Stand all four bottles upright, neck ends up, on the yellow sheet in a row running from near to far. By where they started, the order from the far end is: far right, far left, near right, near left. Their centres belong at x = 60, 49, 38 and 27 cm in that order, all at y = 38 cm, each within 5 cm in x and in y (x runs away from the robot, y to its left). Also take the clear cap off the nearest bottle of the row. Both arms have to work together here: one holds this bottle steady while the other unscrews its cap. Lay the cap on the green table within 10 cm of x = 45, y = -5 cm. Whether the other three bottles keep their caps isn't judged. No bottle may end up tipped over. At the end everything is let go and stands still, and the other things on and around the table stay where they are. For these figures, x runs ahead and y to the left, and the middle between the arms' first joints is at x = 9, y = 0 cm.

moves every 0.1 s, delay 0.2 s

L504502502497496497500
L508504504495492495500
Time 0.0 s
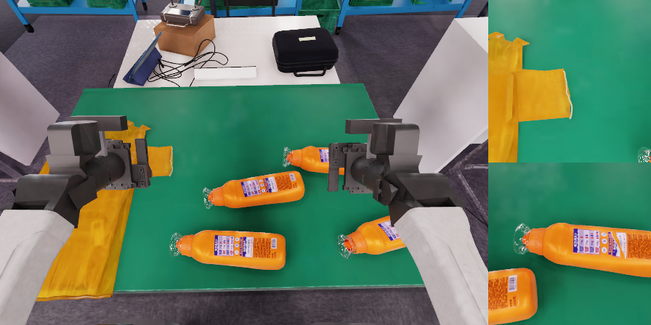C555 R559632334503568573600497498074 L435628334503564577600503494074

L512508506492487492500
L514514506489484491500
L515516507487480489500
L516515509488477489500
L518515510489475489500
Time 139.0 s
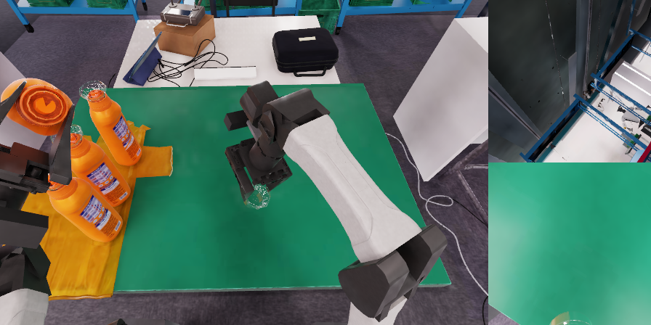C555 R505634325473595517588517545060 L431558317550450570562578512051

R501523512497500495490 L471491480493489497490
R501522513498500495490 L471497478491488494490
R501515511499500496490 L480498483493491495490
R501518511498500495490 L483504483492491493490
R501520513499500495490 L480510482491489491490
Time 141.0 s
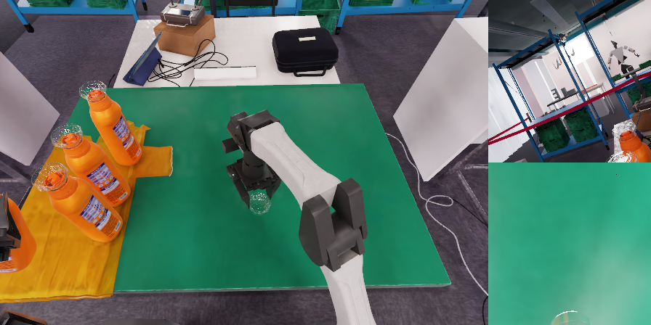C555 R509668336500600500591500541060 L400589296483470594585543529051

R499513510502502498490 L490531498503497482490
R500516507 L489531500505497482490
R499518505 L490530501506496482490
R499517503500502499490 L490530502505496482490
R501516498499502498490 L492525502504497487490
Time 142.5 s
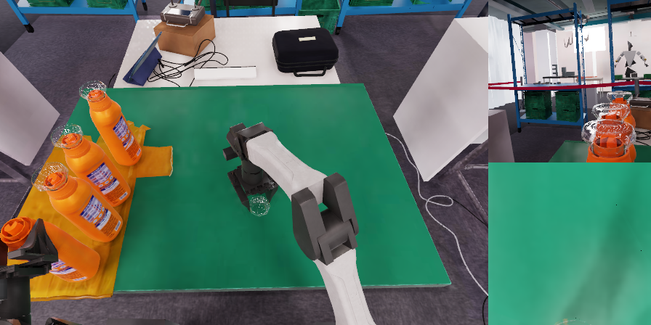C555 R509679339503600502591497541060 L397614297472472592594511532051

R499505499 L496506500501498496490
R498505499 L496505500501498497490
R498505499 L496504500501498497490
R498505499 L496505500501499497490
R498505499 L496505500500499497490
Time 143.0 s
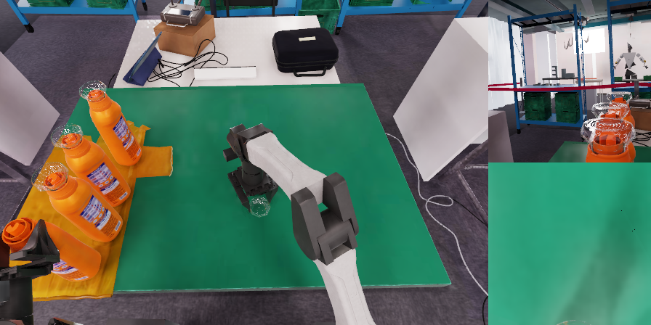C555 R509680339503600502591497541060 L398614297472471592594511532051

R498505499 L496505500500499496490
R499504498 L496505500500499496490
R499504498 L496505500500499496490
R499504498 L496504500500499497490
R499504498 L496504500500499497490
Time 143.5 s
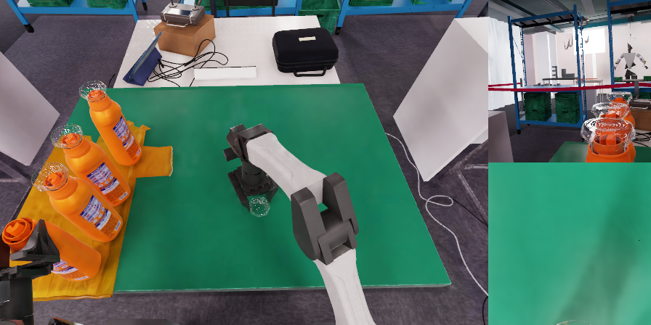C555 R509680339503600502592497539060 L398614297472471592594511532051

R499504498 L496504500500499497490
R499504498 L496504500500499497490
R499504498 L496504500500499497490
R499504498 L496504500500499497490
R499504498 L497504500500499497490
R499504498 L497503500
R499504498 L498501500
R499504498
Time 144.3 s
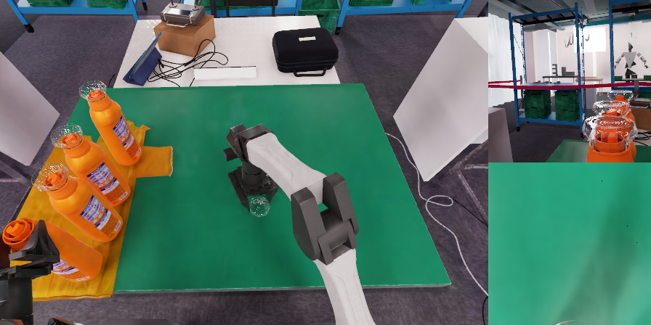C555 R509680339503600502592496539060 L397615297471472592594509533051

R499504498
R499504498
R499504498 L499503500
R499504498 L498506500500499498490
R499504498 L498508501
R499504498 L499508501500500498490
R499504498 L499509500
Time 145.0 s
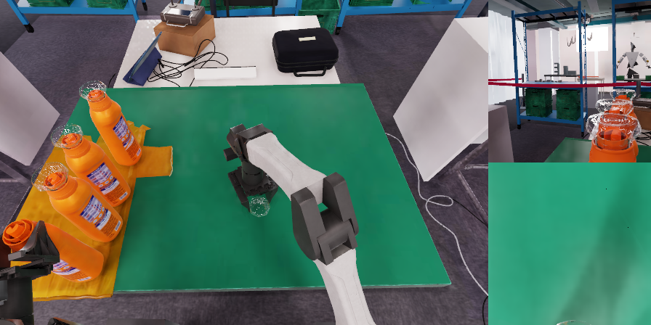C555 R509680339503600502592496539060 L396617297469473591594506534051

R499504498 L499508500500500498490
R499504498 L500508500
R499504498 L499510500499500497490
R499504498 L499511500499500497490
R499504498 L500513501499501496490
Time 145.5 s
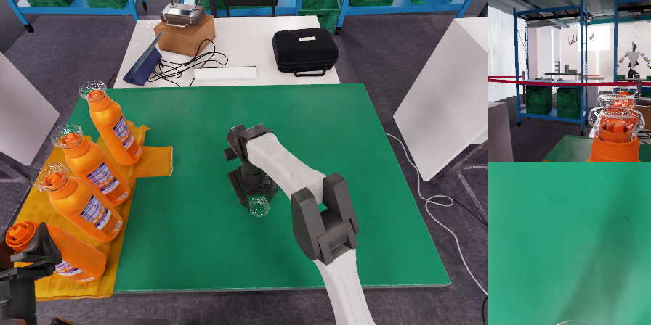C555 R509680339503600502592496539060 L396618297468473591594505534051

R499504498 L500500500500500500490
R499504498
R499504498
R499504498
R500502499499500500515 L501500500500500500524
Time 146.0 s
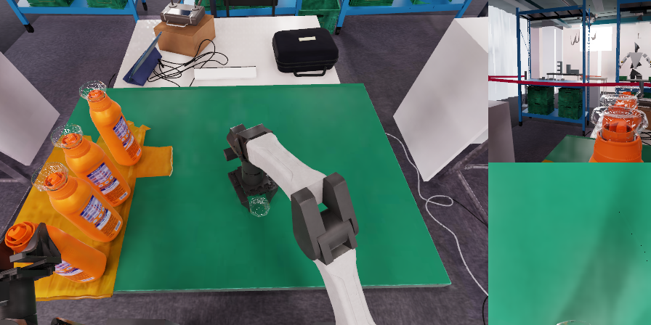C555 R509680339503600502592496539060 L395619297468473591594505535051

R500500501500500500515 L501501500500500500524
R500500501500500500515 L501500500500500500523
hold
R499485502504500502500 L503488500501501504500
R499473504507500504500 L505477499501501507500
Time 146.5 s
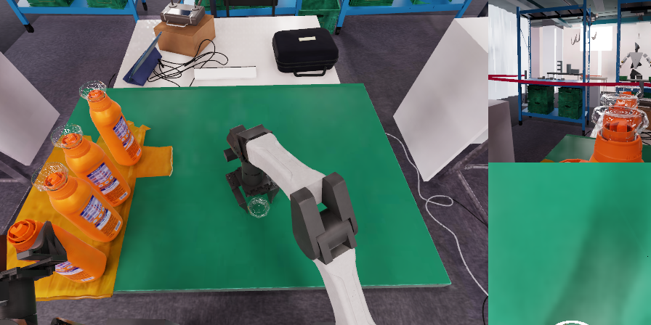C555 R509681339503600502592496539074 L395619297467473591594504535076

R500457503511500506500 L509464498502500510500
R501440504515500508500 L512452498503501513500
R505424503519500510500 L515442497504501517500
R509419501521500511500 L518438496504500518500
R508440499515500508500 L514455497503501513500
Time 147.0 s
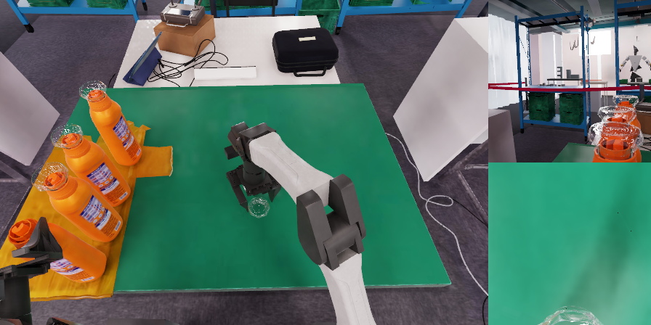C555 R510668339498599513592497538074 L398607296471467590593514535076

R505463499509499505500 L509473498501500508500
R502483499504498502500 L505487499500501504500
R502490499502498501500 L505489500
R501489500503498502500 L505488500500501504500
R501489500503498502500 L505488500500501504500
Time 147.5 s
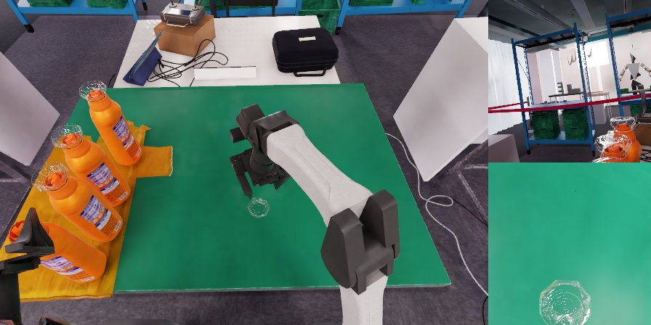C555 R511659339494598521593498537074 L399601296473464589592519535075

R501489499502498502500 L505488499500500503500
R501488500503498502500 L505488499500500504500
R501487500503498502500 L506488499501501504500
R501487500503498502500 L506487499501501505500
R501487500503498502500 L506488499501500504500
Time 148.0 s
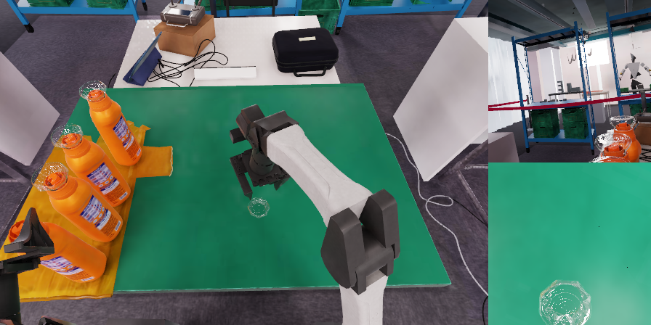C555 R511659339494598521593498537074 L399601296473464589592519535075

R501487500503498502500 L505490500500501503500
R501487500503498502500 L505489499500500503500
R501488500503498502500 L505488499500500504500
R501488500503499501500 L506488499500500505500
R500490499 L506486499501501505500
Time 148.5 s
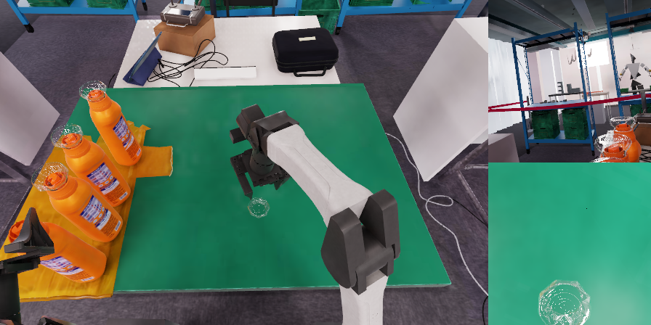C555 R512658339494597522593498538074 L399601296472465589592517535075

R500493499 L506487499501501505500
R500494499 L506487499501500505500
R500494499 L505490500500501503500
R499494499 L505489499500500504500
R499495499 L505489499500500504500
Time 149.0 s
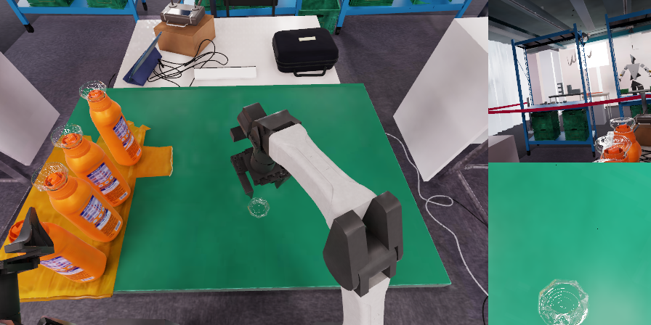C555 R512657339493597522593498538074 L399601296473464589592518535075

R499496499 L505489499500500504500
R499497499 L505488499501500504500
R499498499 L506488499501500505500
R499498499 L506488499501500505500
R499498499 L506488499501500505500
R499498499 L506488499500501504500
R499498499 L506488499500501504500
R499498499 L506488499500501504500
L505490500500501504500
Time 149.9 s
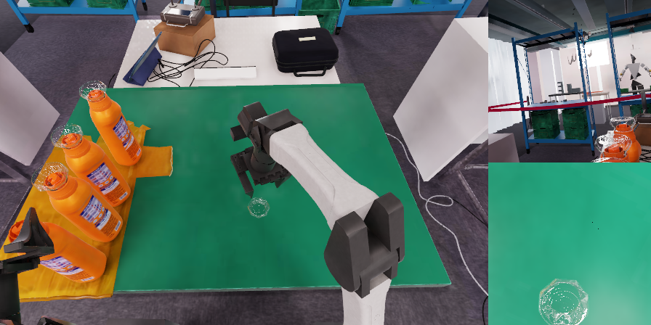C555 R512656339493597523593498538074 L399600296473464589592518535075

L505490500500501504500
L504493500500501503500
L503494500
L503495500
L503495500
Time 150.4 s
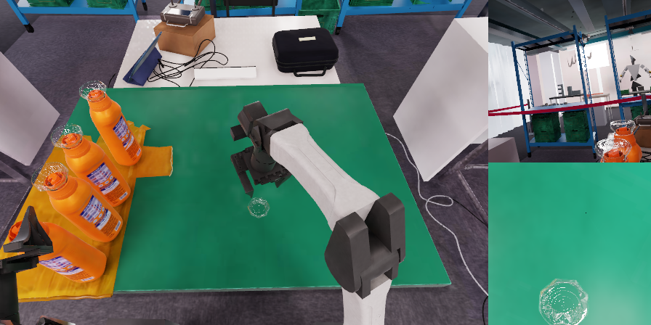C555 R512656339493597523593498538074 L400599296473463589591520535075

done
